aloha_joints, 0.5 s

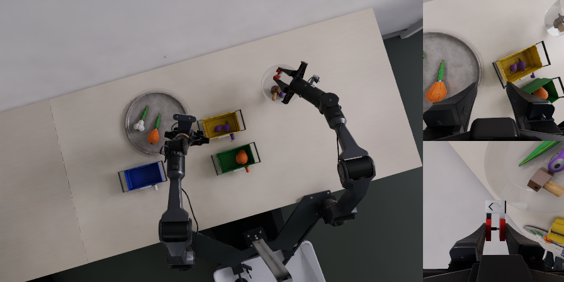R joints -12 121 -81 86 32 39, 555 -239 153, 73 47 -50, -68 55 -48, 37. L joints -16 118 -91 -14 54 16, 439 142 126, 21 -24 -95, -41 -90 13, 59. Camera 339 94 1481, 4 -1 -100, -28 -96 0
[-0.280, 2.064, -1.580, -0.250, 0.939, 0.276, 0.60, -0.204, 2.112, -1.408, 1.509, 0.562, 0.680, 0.37]

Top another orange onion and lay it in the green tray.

[-0.010, 2.182, -1.666, -0.131, 1.017, 0.583, 0.61, -0.204, 2.112, -1.408, 1.509, 0.562, 0.680, 0.35]
